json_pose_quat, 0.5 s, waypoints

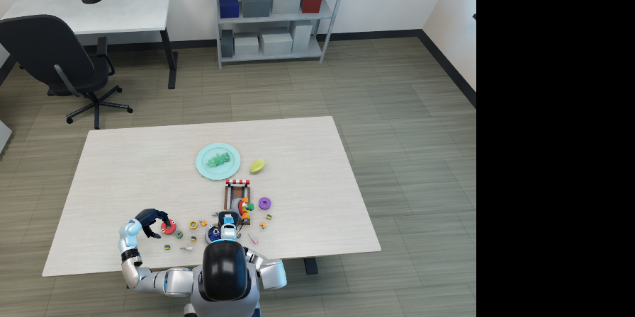R 247 18 67, -17 54 -83, 98 15 -10, 21, tips -54 68 112, -50 96 119, -62 49 36. L 240 262 147, -34 -47 -81, 82 -57 -1, 46, tips 4 53 125, 5 109 132, 42 42 54. Camera -154 -32 1215, 56 -3 -83, -7 -100 -1
{"right": {"position": [0.247, 0.018, 0.067], "rotation": [0.252, -0.635, -0.714, -0.154], "gripper": 0.021, "thumb": [-0.054, 0.068, 0.112], "index": [-0.050, 0.096, 0.119], "middle": [-0.062, 0.049, 0.036]}, "left": {"position": [0.240, 0.262, 0.147], "rotation": [0.137, 0.842, 0.443, -0.275], "gripper": 0.046, "thumb": [0.004, 0.053, 0.125], "index": [0.005, 0.109, 0.132], "middle": [0.042, 0.042, 0.054]}}

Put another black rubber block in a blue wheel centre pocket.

{"right": {"position": [0.250, 0.023, 0.063], "rotation": [0.220, -0.578, -0.758, -0.205], "gripper": 0.004}, "left": {"gripper": 0.051, "thumb": [0.004, 0.054, 0.125], "index": [0.004, 0.109, 0.132]}}
